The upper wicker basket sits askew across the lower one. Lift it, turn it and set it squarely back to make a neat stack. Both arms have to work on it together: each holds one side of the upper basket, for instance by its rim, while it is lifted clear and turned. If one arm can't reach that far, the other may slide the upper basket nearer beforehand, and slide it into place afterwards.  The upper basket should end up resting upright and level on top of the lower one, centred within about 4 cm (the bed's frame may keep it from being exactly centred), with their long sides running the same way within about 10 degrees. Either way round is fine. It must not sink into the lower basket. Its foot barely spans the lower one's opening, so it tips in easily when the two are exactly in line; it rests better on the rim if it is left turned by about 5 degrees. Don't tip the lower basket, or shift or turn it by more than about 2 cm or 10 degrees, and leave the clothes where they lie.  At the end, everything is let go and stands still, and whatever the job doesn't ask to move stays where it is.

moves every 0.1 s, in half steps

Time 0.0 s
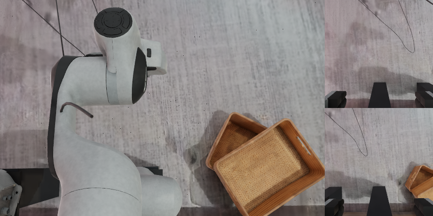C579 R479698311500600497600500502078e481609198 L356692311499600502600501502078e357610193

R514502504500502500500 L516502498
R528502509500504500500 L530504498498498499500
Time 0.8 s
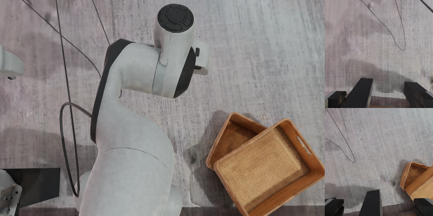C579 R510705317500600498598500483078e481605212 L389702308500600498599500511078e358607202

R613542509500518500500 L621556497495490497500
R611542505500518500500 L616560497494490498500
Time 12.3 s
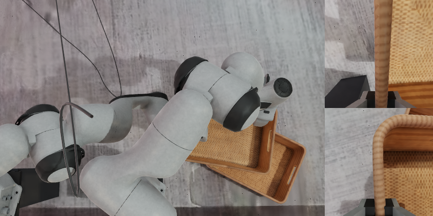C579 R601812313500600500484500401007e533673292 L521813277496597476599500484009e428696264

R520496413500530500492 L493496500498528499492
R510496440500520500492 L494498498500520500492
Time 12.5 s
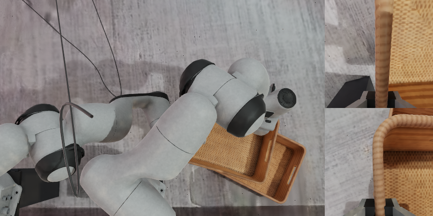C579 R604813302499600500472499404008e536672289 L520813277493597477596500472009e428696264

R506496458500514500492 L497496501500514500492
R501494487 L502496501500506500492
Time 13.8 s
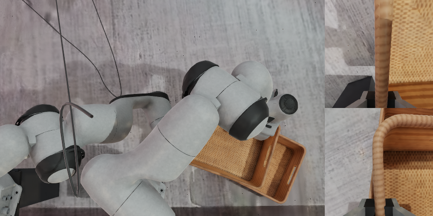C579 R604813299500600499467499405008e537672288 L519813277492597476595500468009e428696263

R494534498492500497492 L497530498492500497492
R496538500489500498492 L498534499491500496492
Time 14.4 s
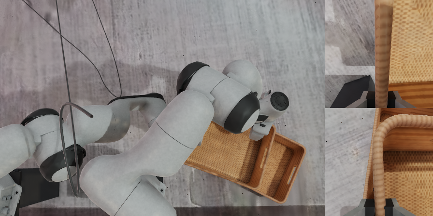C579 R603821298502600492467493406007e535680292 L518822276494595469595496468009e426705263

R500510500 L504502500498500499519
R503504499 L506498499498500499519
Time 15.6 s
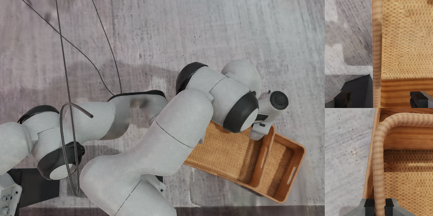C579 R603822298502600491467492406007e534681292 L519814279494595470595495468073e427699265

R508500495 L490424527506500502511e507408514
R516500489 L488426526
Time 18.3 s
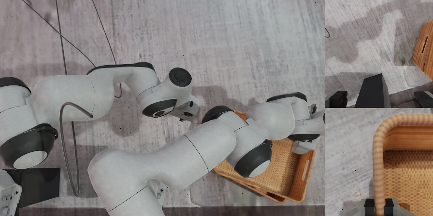C579 R647823285502600496468497405008e551705267 L510781295493597476595499468075e421664272

hold
R500500500500500500523
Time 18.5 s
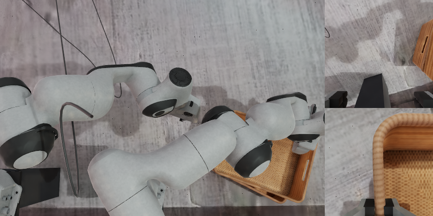C579 R647823285502600496468497405008e551705267 L510781295493597476595499468075e421664272

R500500500500500500523
R500500500500502500522
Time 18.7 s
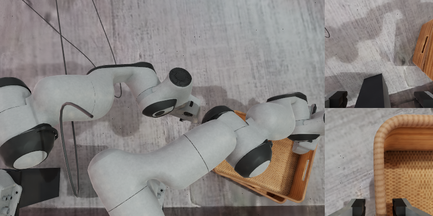C579 R648822286502600496468497405031e551705267 L510781295493597476595499468075e421664272

hold
hold
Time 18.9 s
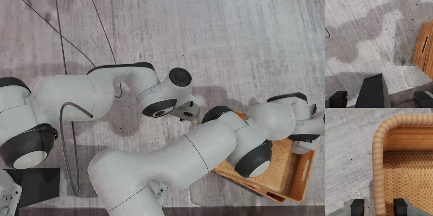C579 R647823285502600497467497405031e551705267 L510781295493597476595499468075e421664272

hold
hold
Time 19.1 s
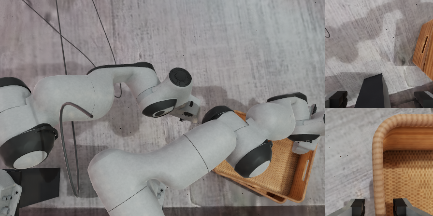C579 R647823285502600496467497405031e551705267 L510781295493597476595499468075e421664272

hold
hold
R498480499500500500527
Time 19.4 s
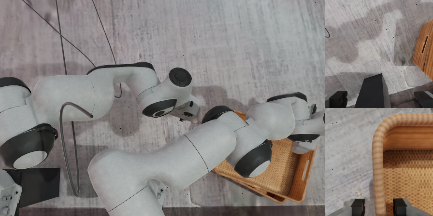C579 R647822285502600496467497406036e551704267 L510781295493597476595499468075e421664272

R498460499500500500527
R488422492502498501536
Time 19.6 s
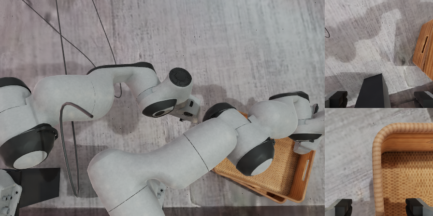C579 R648819285502600496467497406059e551701268 L510781295493597476595499468075e421664272

R477404488503498502518
R461400475503500502512
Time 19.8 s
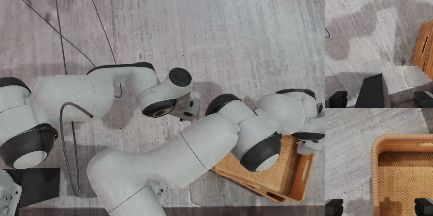C579 R645807284501600497468498405079e551686272 L510781295493597476595499468075e421664272

R453406470
R445418464
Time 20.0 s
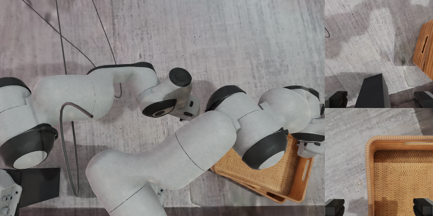C579 R641798280501600498468498405077e549674273 L510781295493597476595499468075e421664272

R440420461503500499500
R437426457e475390484
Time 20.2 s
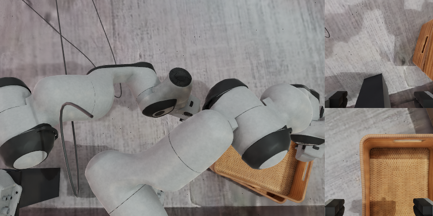C579 R635790277501600498467499406077e547662273 L510781295493597476595499468075e421664272

R436430456503500502500e474398478
R448450466
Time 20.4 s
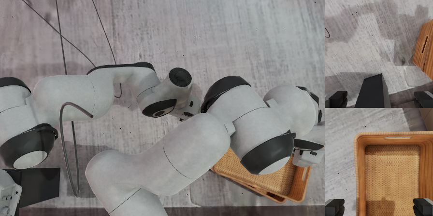C579 R629783272500600499467499406077e544653271 L510781295493597476595499468075e421664272

R463466476
R483488489
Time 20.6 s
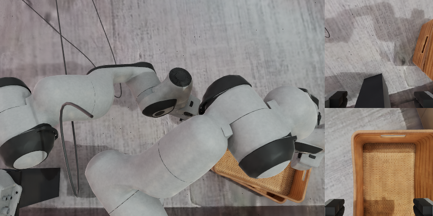C579 R626780270499600500467499406077e543649270 L510781295493597476595499468075e421664272

R493498496
hold
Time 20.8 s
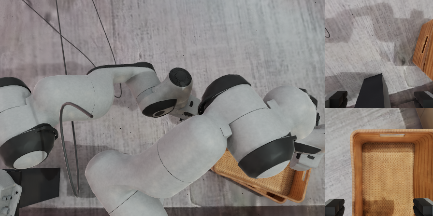C579 R626780270500600499467499406077e543648270 L510781295493597476595499468075e421664272

hold
hold
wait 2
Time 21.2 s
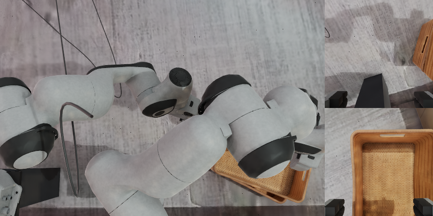C579 R626780270500600500467500405077e543648270 L510781295493597476595499468075e421664272

hold
hold
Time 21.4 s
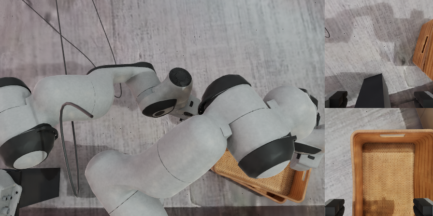C579 R626780270500600500467500405077e543648270 L510781295493597476595499468075e421664272

hold
hold
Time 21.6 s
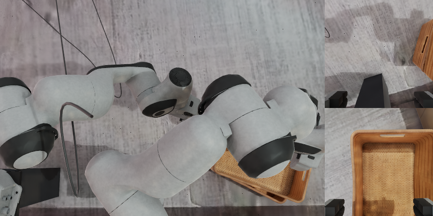C579 R626780270500600500467500405077e543649270 L510781295493597476595499468075e421664272

hold
hold
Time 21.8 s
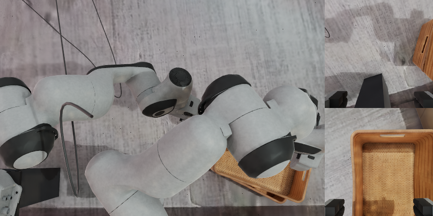C579 R626780270500600500467500405077e543649270 L510781295493597476595499468075e421664272

hold
hold
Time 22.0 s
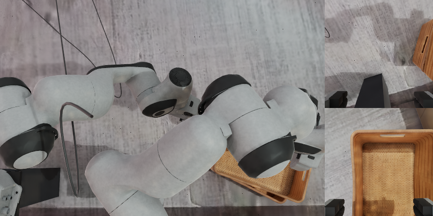C579 R626780270500600500467500405077e543649270 L510781295493597476595499468075e421664272

hold
hold
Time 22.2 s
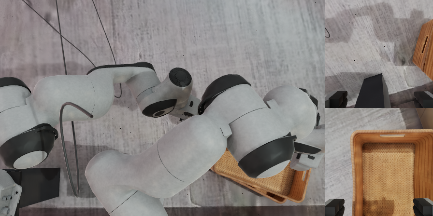C579 R626780270500600500467500405077e543649270 L510781295493597476595499468075e421664272

done
